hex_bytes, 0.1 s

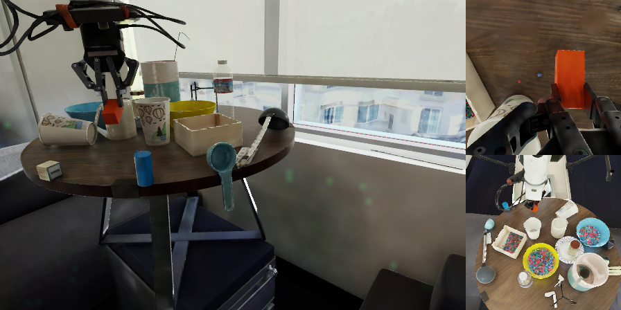R -272 107 621, 4 99 -11, -99 3 -12, 28. Camera 234, -1 36 93, 100 3 0

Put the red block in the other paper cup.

7A77AF78080472883DFE3
